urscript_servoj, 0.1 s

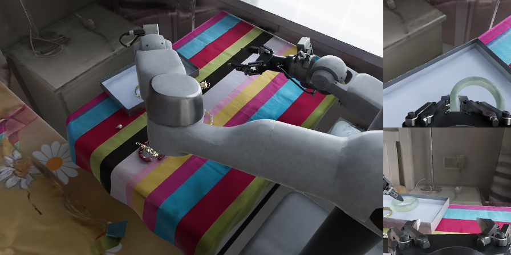R joints -76 80 32 115 8 -24 -7, 544 -202 112, 96 15 -24, 16 -99 0, 88. L joints -23 -75 78 -52 -95 29 4, 749 -25 55, 49 -43 -76, -65 -76 1, 11. Camera 79 547 841, 41 -46 -79, -75 -66 0
servoj([-1.3235, 1.3961, 0.5503, 2.0144, 0.1336, -0.4218, -0.1137]) # right
rq_move(0) # right
servoj([-0.3940, -1.3069, 1.3674, -0.9134, -1.6520, 0.4981, 0.0667]) # left
rq_move(223) # left

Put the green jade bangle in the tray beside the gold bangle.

servoj([-0.3475, -1.3413, 1.3841, -0.8481, -1.6346, 0.4670, 0.0891]) # left
rq_move(255) # left
